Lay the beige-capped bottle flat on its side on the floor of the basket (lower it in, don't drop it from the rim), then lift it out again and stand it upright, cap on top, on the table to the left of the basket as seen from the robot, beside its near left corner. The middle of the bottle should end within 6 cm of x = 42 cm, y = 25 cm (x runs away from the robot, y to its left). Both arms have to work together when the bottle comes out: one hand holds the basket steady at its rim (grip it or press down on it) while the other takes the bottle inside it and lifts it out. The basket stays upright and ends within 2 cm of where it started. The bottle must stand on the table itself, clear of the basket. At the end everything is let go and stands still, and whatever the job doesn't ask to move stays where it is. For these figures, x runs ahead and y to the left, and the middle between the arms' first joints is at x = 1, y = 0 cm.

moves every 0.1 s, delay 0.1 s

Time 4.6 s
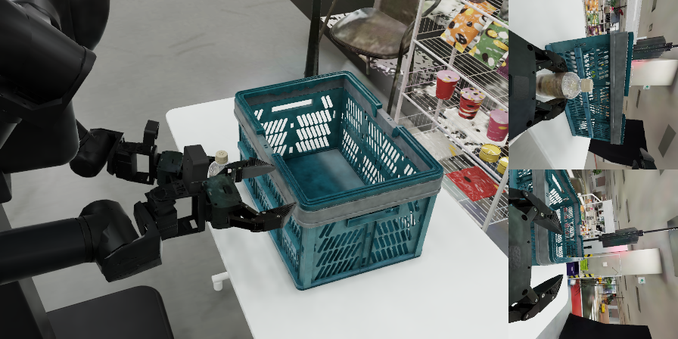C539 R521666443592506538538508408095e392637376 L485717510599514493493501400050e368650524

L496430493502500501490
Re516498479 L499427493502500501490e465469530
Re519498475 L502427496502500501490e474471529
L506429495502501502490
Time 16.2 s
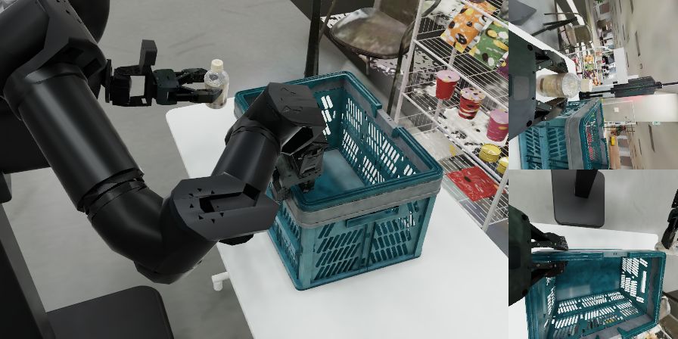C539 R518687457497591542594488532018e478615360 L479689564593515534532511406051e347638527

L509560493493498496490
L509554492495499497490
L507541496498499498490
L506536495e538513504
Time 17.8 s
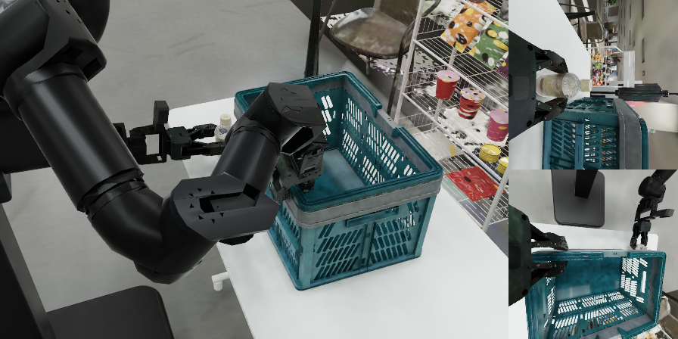C539 R518687457497591542594488532018e478615360 L484724560593512535536500407051e381654522

L499502499
L499502499
L500502499
L499502499
L499502499
L500502499
R500499500500500500540 L499501499500500500533
R500498500500500500540 L498501499500500500533
R499497501500500500534 L496500498500500500528
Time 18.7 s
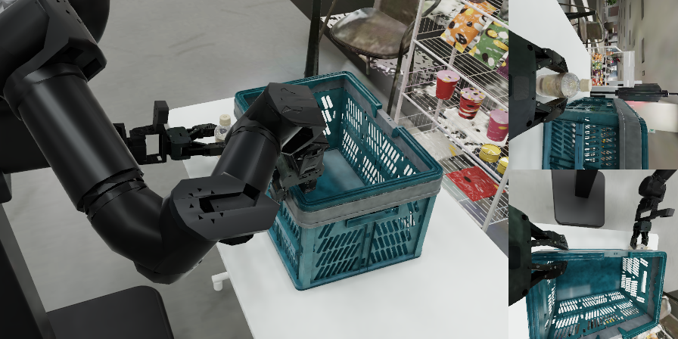C539 R518687457497591541594488532033e478615360 L484724560593513535535500407063e381654522

R499496501501500500516 L497497498500500499513
R500486500501499500506 L489490496
R499477498 L480484494e467491512
R500469498 L470482491e458486514
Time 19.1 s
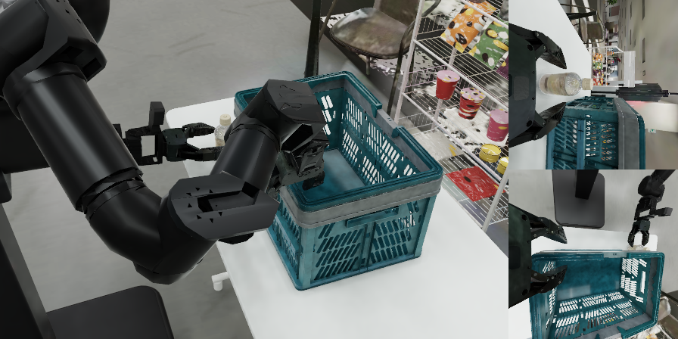C539 R518684456497591541594489532057e478613359 L480723558593513536536500407083e376653522

R500465497 L469479486
R500471498 L475483487
R500478499 L481486493
R499489500 L492490498
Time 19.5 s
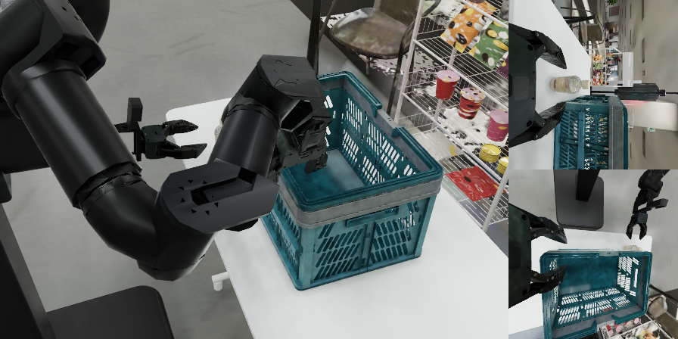C539 R518673454497591541594488533058e479609356 L468718553593513535535500406083e362648526

R500495501 L498494502
R499499501 L502494504
R499499502 L502495504
R499499502 L501497502
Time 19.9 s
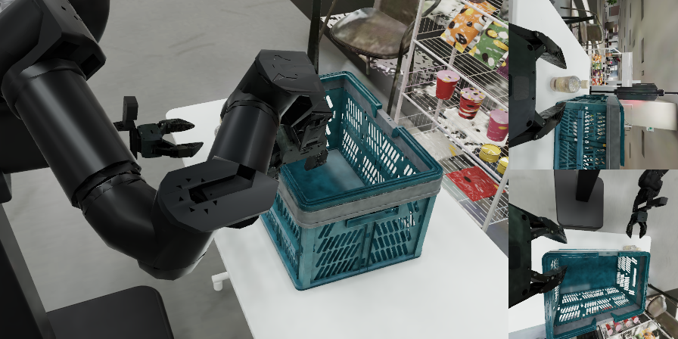C539 R518671454497591542594488533058e479608356 L467716553593513535535500406083e360647526

R499499502 L501498501
R499499502
hold
hold
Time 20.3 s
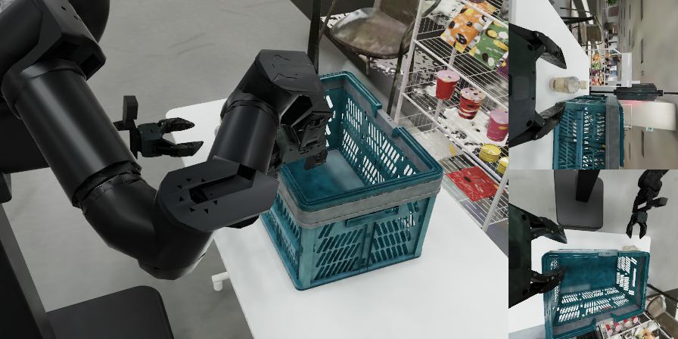C539 R518671454497591542594488533058e479608356 L467716553593512535535500406083e360647526

hold
hold
hold
hold
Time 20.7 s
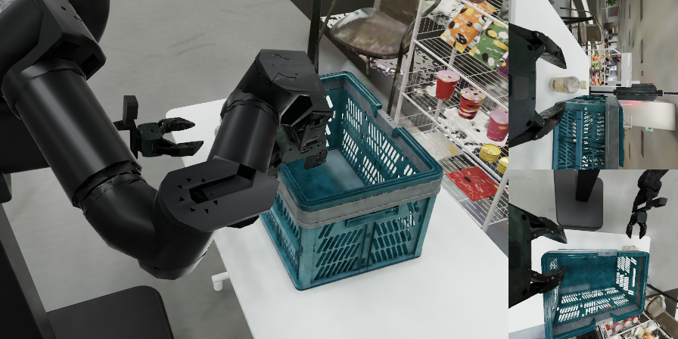C539 R518671454497591542594488533058e479608356 L467716553593512535535500406083e360647526

hold
hold
hold
hold
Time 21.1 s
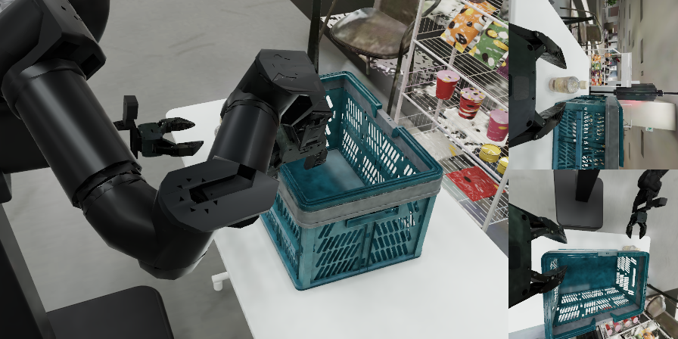C539 R518671454497591542594488533058e479608356 L467716553593512535535500406083e360647526

hold
hold
hold
hold
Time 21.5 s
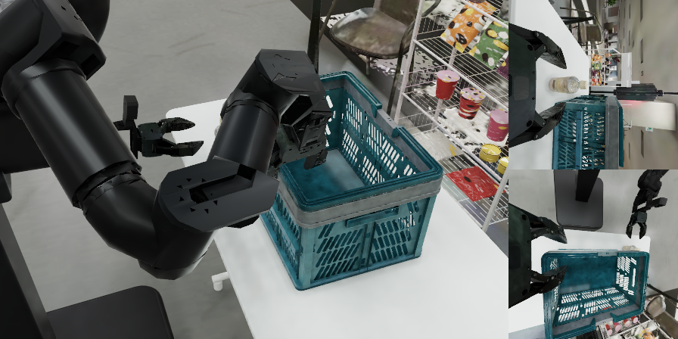C539 R518671454497591542594488533058e479608356 L467716553593512535535500406083e360647526

done
